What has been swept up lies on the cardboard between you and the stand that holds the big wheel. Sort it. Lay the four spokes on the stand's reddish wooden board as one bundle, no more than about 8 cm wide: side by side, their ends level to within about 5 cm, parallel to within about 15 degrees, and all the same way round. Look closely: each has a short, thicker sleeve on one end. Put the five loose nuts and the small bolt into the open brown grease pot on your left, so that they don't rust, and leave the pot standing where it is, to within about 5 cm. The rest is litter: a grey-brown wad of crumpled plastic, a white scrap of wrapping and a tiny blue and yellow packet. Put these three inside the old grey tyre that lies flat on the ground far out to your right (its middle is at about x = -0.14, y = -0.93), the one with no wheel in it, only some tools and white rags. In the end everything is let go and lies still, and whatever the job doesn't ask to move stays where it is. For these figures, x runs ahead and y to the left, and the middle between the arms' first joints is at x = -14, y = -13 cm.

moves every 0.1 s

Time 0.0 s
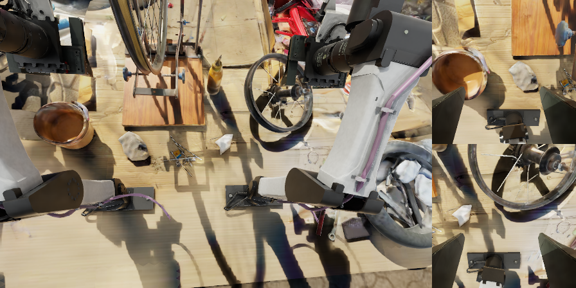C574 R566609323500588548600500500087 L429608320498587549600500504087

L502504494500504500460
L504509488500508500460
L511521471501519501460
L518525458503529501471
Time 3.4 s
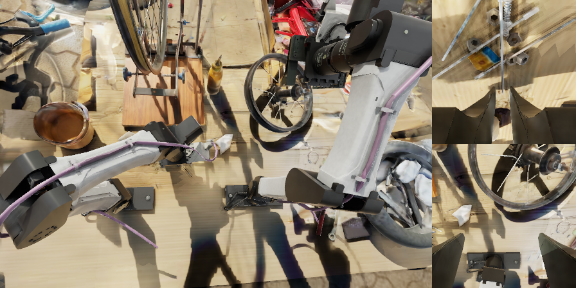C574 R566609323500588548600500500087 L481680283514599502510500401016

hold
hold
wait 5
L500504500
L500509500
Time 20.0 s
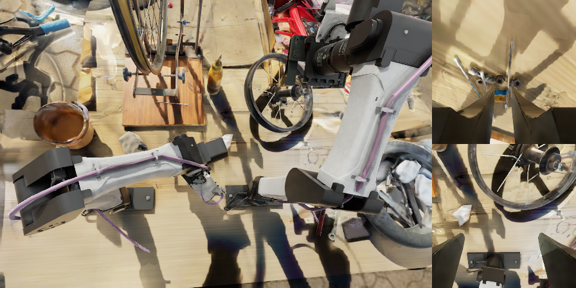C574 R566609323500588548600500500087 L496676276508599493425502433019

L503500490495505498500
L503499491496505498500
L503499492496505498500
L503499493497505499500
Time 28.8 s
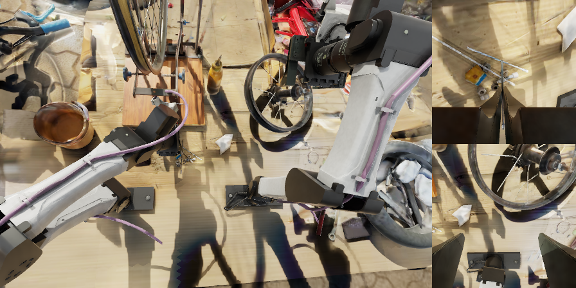C574 R566609323500588548600500500087 L490669292539585536591458501002

L483509524497446492499
L480509530499446492499
L477510534502446492499
L474510539505447492499
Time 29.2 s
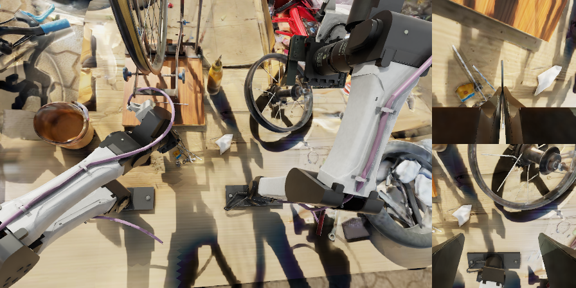C574 R566609323500588548600500500087 L486668301526580555573447543002

L471511541508448492499
L468512545511449491499
L464516547513450491499
L461520546515452491499
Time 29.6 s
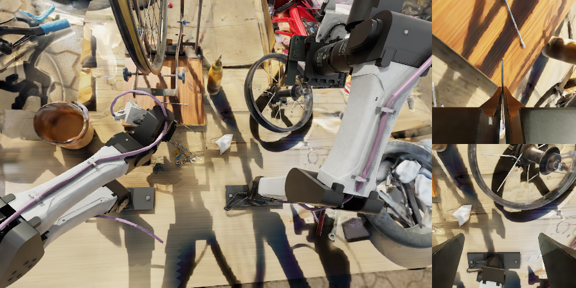C574 R566609323500588548600500500087 L482667315510569572541431560002

L459521545516455491499
L461524536513462494499
L463526528510470497499
L470527516505480501499
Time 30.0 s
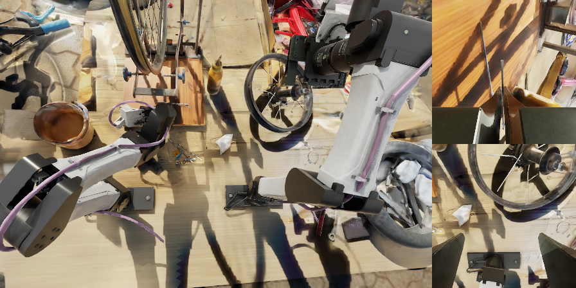C574 R566609323500588548600500500087 L476669330488553584506416554002

L475528507500488504499
L481526500498493505499
L485523496497496505499
L487521493496497506499
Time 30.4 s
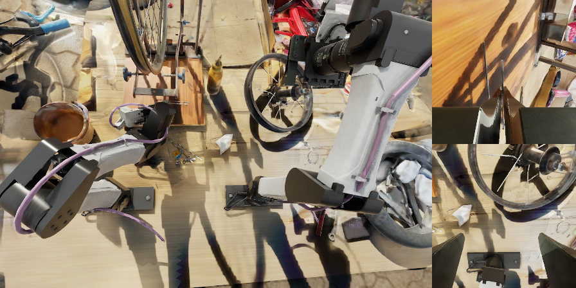C574 R566609323500588548600500500087 L472672334482551584500414551002

L488519493496497506499
L489517493497498505514
L489516493497498505510
L489516492497498505507
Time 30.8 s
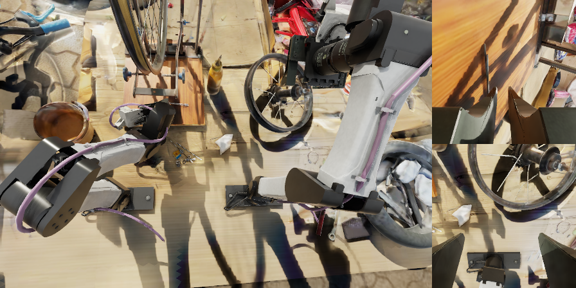C574 R566609323500588548600500500087 L472673334481551584500414552012

L489517492496498505500
L491514493497498505500
L495507497498499503500
L497504498
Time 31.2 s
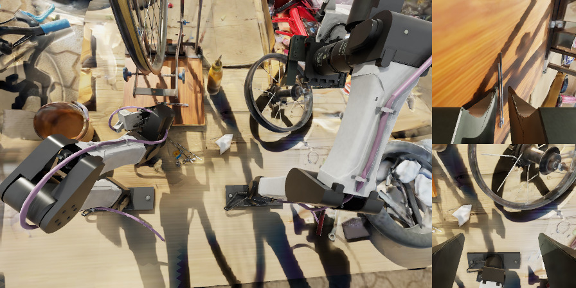C574 R566609323500588548600500500087 L470676333478552582502416554012

L499502499
L499502499
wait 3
L501498495
L502496492
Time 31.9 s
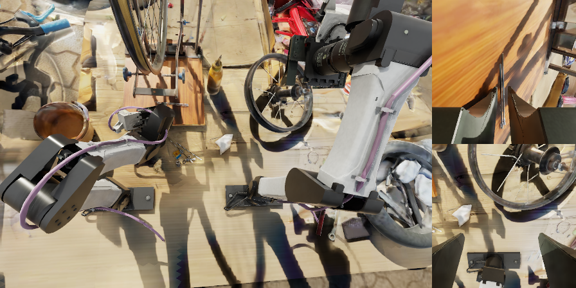C574 R566609323500588548600500500087 L470676332478553582503416554012

L512484486498506503500
L522475481497512505500
L532476474494522509500
L539479471491530512500
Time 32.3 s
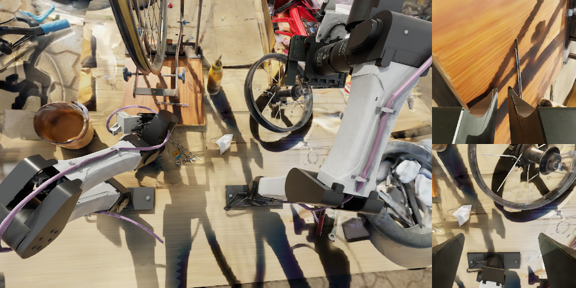C574 R566609323500588548600500500087 L471675322479560577520425563011

L542483469489536514500
L544484468488540515500
L543486469488543515500
L542486469489545515500
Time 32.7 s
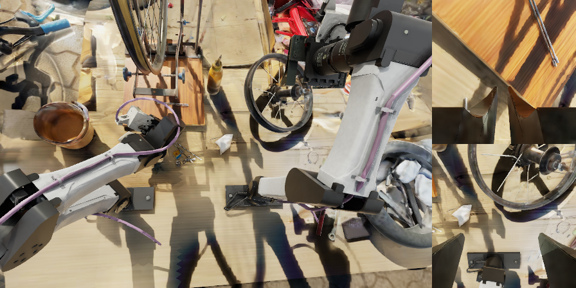C574 R566609323500588548600500500087 L478676311492572569557447562011

L540486470490548514500
L538486471491549514500
L536486473493550514500
L534487475494551514500
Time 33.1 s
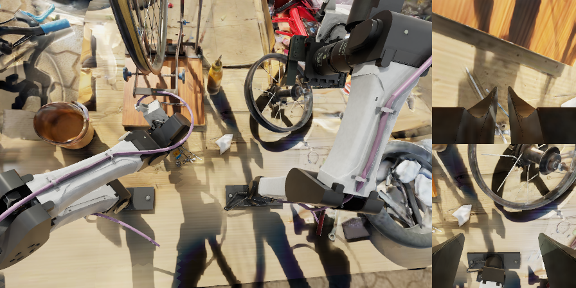C574 R566609323500588548600500500087 L486675303507581558588468535011

L530489478495552514500
L527490480496553513500
L526489483497554512500
L524489484498554512500
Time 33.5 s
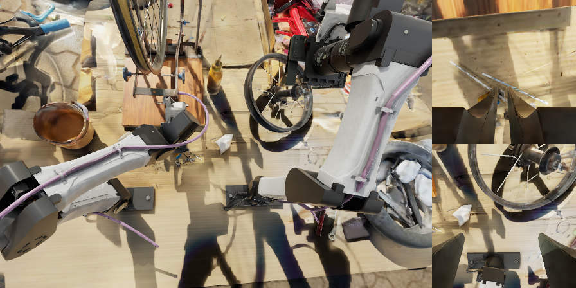C574 R566609323500588548600500500087 L490676297516588544599487490011

L524488487499555511500
L523488489500555510500
L522488492501555509500
L521488494501555509500
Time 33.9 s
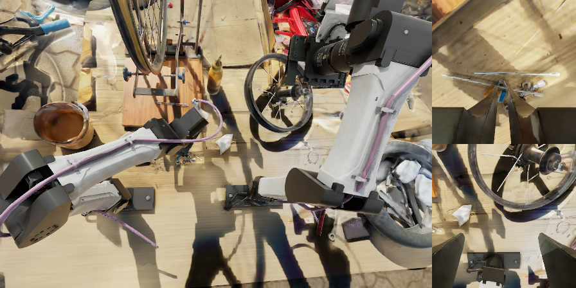C574 R566609323500588548600500500087 L492675294520593530583500444011

L521488495501556508500
L522488496501556506500
L522487497501556505500
L522487498501556504500
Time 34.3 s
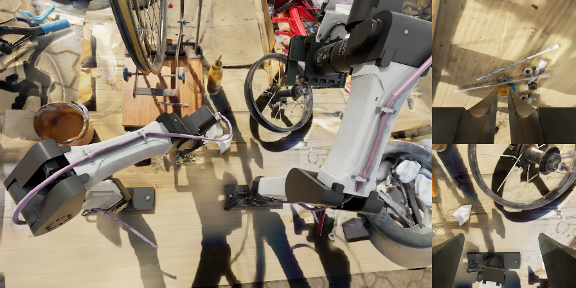C574 R566609323500588548600500500087 L494675293519597517543507410011

L523487498501556503500
L523487498500556502500
L523487498499556502500
L524487499499556501500
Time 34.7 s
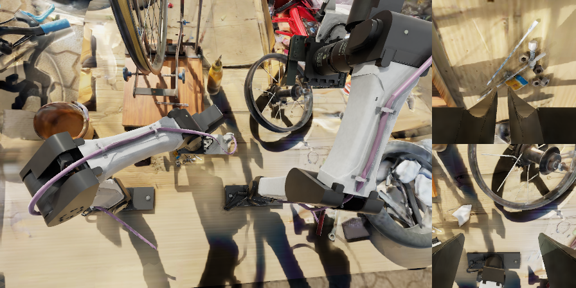C574 R566609323500588548600500500087 L495674292514599504491506401011

L524491499498551498500
L524494499498545497500
L516502494496533498500
L509509490495523499500
